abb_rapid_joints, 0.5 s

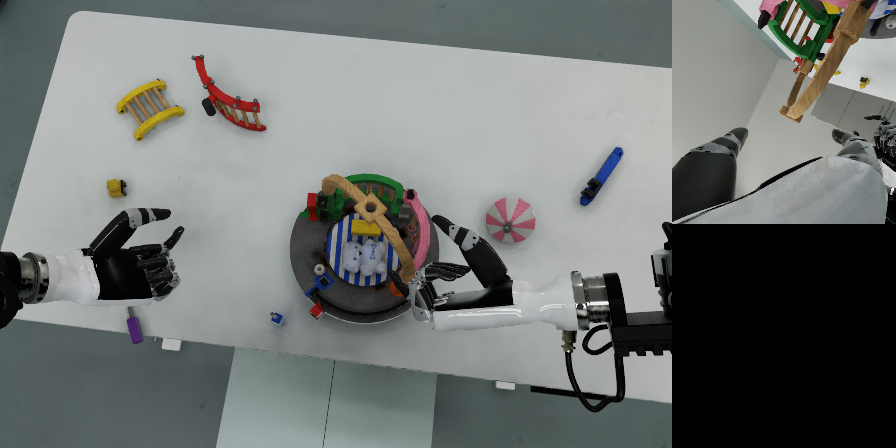R joints 91 -60 -9 106 135 -44 -25, 335 -74 211, 72 59 -36, -69 57 -44, 72, tips -26 120 206, -29 202 209, -39 127 163, -60 130 156, -82 134 150. L joints -120 69 68 -108 -89 6 28, 357 238 148, 84 -53 -12, -22 -13 -97, 36, tips 28 112 189, 30 183 200, 37 127 148, 58 132 142, 80 136 135. Camera 184 -1 773, 29 4 -96, 9 -100 -1
T_ROB_R: MoveAbsJ [90.6,-59.8,-9.3,106.1,135.3,-44.4,-24.7], vmax, fine, tool0;
T_ROB_R: g_MoveTo 72.2;
T_ROB_R: Set_thumb [-26.3,119.7,206.1];
T_ROB_R: Set_index [-28.8,202.0,208.8];
T_ROB_R: Set_middle [-39.0,127.4,163.1];
T_ROB_R: Set_ring [-60.3,130.3,156.1];
T_ROB_R: Set_little [-81.6,133.8,150.4];
T_ROB_L: MoveAbsJ [-119.8,68.8,68.1,-107.9,-88.9,5.9,28.3], vmax, fine, tool0;
T_ROB_L: g_MoveTo 35.9;
T_ROB_L: Set_thumb [27.9,111.6,189.4];
T_ROB_L: Set_index [29.8,183.0,199.9];
T_ROB_L: Set_middle [36.9,127.0,148.2];
T_ROB_L: Set_ring [58.4,132.0,141.5];
T_ROB_L: Set_little [79.6,136.0,134.9];

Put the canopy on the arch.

T_ROB_R: MoveAbsJ [108.7,-58.8,-22.6,108.0,136.0,-44.0,-22.8], vmax, fine, tool0;
T_ROB_R: g_MoveTo 91.4;
T_ROB_R: Set_thumb [-26.4,114.0,207.1];
T_ROB_R: Set_index [-26.7,209.1,204.6];
T_ROB_R: Set_middle [-38.9,127.4,163.0];
T_ROB_L: g_MoveTo 39.5;
T_ROB_L: Set_thumb [28.0,112.2,189.4];
T_ROB_L: Set_index [29.8,182.8,199.9];
T_ROB_L: Set_middle [36.9,127.0,148.1];
